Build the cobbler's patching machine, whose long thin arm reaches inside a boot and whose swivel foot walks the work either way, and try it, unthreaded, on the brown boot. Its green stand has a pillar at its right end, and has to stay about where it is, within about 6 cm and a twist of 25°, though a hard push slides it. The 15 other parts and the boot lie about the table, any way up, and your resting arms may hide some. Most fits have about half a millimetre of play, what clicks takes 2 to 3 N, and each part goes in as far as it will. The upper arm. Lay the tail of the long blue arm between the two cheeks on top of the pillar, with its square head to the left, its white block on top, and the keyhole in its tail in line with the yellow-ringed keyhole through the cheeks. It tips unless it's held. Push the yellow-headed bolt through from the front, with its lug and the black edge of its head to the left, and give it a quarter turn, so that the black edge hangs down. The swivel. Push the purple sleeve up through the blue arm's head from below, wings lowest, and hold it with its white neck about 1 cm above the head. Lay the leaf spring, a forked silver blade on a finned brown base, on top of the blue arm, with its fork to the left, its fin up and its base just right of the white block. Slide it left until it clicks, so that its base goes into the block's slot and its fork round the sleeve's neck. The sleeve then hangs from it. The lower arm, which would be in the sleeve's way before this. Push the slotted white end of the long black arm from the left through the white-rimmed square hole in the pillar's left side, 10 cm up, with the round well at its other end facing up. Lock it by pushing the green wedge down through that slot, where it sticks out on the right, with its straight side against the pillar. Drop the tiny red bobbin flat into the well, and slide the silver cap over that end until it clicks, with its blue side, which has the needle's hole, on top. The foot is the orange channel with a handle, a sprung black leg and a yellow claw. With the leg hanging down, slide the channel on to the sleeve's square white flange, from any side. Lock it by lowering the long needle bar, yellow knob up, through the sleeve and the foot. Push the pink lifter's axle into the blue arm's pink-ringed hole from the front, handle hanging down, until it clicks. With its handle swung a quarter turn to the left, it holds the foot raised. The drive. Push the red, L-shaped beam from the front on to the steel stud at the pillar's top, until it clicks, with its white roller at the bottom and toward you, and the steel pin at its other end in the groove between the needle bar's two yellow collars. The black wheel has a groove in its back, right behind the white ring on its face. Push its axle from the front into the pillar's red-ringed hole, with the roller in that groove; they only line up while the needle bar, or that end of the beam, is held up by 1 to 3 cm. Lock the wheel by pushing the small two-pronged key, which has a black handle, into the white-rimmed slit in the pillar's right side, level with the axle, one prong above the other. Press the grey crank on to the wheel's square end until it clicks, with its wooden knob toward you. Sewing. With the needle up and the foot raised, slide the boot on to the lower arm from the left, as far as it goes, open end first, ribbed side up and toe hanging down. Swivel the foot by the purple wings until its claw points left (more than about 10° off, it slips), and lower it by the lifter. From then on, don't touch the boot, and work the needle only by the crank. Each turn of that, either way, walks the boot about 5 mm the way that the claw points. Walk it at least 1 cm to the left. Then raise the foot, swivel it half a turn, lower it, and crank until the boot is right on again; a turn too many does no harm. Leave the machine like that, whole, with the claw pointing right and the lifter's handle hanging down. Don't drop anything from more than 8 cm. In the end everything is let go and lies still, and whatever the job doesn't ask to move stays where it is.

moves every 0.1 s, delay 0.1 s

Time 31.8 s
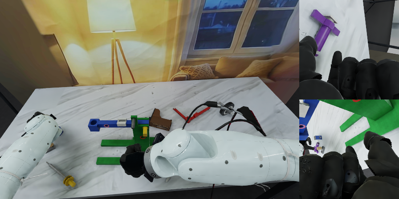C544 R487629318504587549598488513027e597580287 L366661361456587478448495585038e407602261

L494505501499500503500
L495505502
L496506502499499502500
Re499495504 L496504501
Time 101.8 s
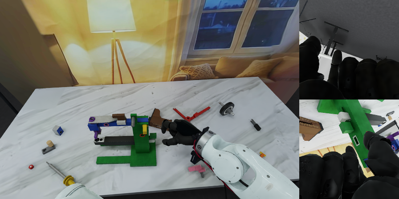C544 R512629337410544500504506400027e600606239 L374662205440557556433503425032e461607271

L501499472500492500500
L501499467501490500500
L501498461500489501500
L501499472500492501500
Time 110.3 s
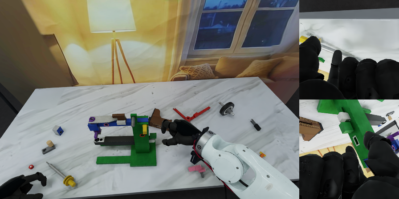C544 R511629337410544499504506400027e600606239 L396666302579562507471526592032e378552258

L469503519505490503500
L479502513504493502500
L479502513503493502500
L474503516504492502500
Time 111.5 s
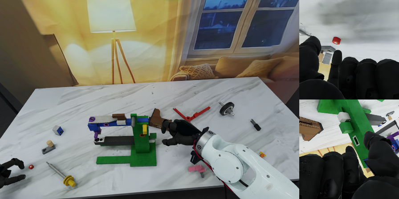C544 R511629337410544499504506400027e600606239 L366668319564565541441508580032e380562259

L494502506
L495502505501499500500e500505497
L495502504501498500500e499504497
L494501503
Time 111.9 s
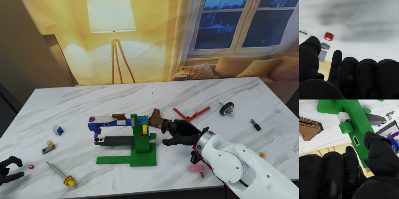C544 R511629337410544499504506400027e600606239 L363668321562564545438506578032e380564259

L494501503500498500500
L497501504
L500502502
L501501501
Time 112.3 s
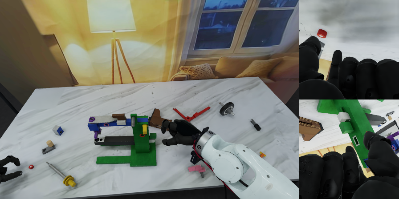C544 R511629337410544499504506400027e600606239 L361668322561564546436505577032e380565259

L502501500
L502501501
L502501501
L502501501
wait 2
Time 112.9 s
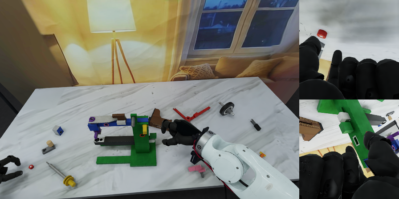C544 R511629337410544499504506400027e600606239 L361668322561564546437506577032e381565260

hold
L505505504501500501500
L510511508
L513513508
L511511507
L508509506
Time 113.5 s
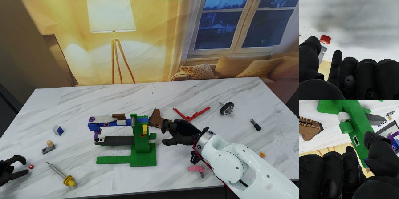C544 R511629337410544499504506400027e600606239 L365672326561564546436505577032e383569262

L508509506
L507504504500500501488
L506500504500500501488
L504497503501500500489
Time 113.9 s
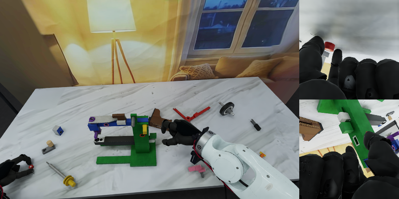C544 R511629337410544499504506400027e600606239 L367674327560565546436504577023e384571264

L502498502500500500494
L502499501500500500485
L500500500500500500488
L499500499500500500488
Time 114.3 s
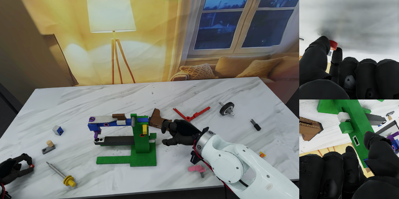C544 R511629337410544499504506400027e600606239 L368674328561564547436504577015e384569264

L499500499500500500488
hold
L500485500
L500470500
L507459504501502500490
L518455506501504500490
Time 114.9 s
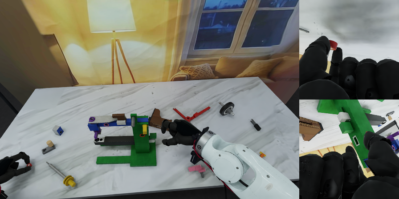C544 R511629337410544499504506400027e600606239 L369667328561565545438505578015e381563260

L529455510501506499490e480468459
L536455512502507498490e482478451
L538453515503506498490
L539453515503507498490
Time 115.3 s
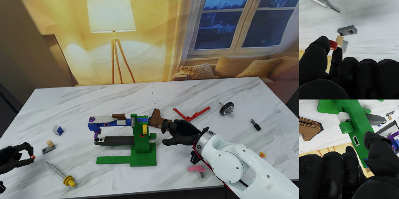C544 R511629337410544499504506400027e600606239 L383650330565567536448506585015e374553243

L541456514503508498490
L542458515503508497490
L540467515503508498490
L537479512502507499490
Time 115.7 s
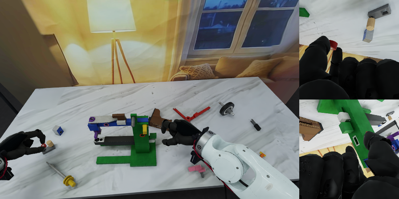C544 R511629337410544499504506400027e600606239 L399636336571565529458505591015e373554230

L536488509500508500490
L537495508500509500490
L537502507500509500490
L537508505499509500490
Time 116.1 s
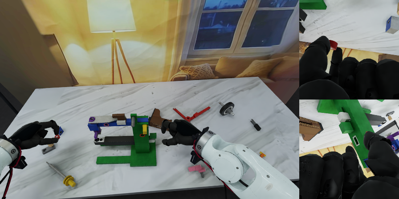C544 R511629337410544499504506400027e600606239 L411632340573564524467504594015e373551236

L537512504498509501490e508492539
L536514505499509501490e510499536
L535513506499508500490
L521510502499505500490
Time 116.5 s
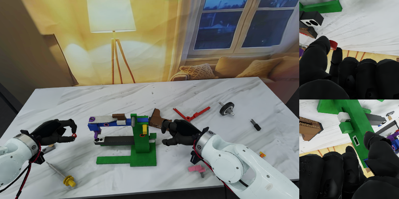C544 R511629337410544499504506400027e600606239 L427637343576564513479505598015e376547253

L519508502500505500490
L519509504500504500490
L522509504499505500490
L517508503499504500490
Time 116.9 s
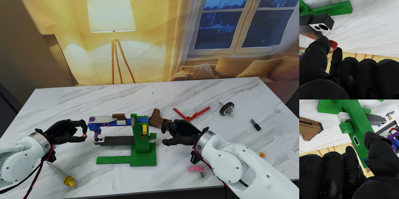C544 R511629337410544499504506400027e600606239 L434639345576564509484505599015e379548261

L513506502
L510506501
L508506501
L507505501
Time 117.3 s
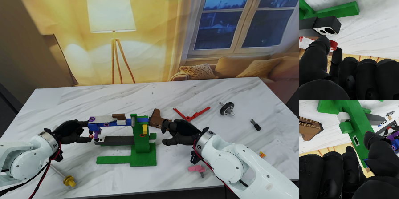C544 R511629337410544499504506400027e600606239 L439642345577564507487505599015e381549266

L506505501
L506505501
L506506501
L504504500
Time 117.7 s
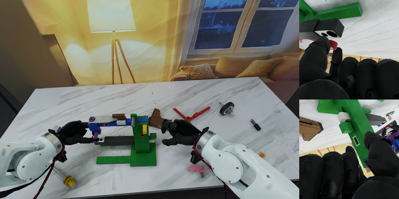C544 R511629337410544499504506400027e600606239 L441644346577564507487505599015e383550268

L502502500
hold
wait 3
L501502501501501500490
L501505501
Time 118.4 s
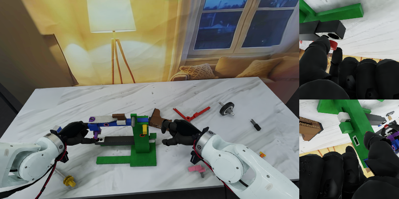C544 R511629337410544499504506400027e600606239 L442645346577564507487505599015e383551269

L502507500501500499490
L503507499
L502505499
hold
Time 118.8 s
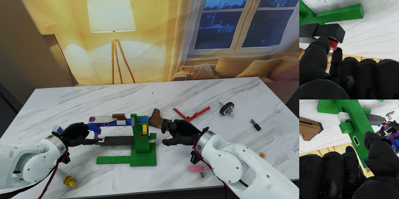C544 R511629337410544499504506400027e600606239 L442647346577563507487504599015e384552271

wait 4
L500501500
L500501500500500499514
hold
hold
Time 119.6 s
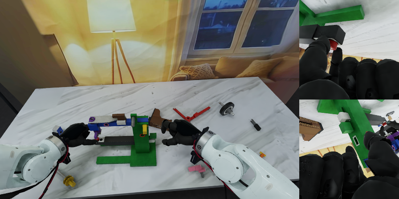C544 R511629337410544499504506400027e600606239 L443647346578563507487504599022e385553271

L500500500500500500492
L500500500500500500491
L500500500500500500495
hold
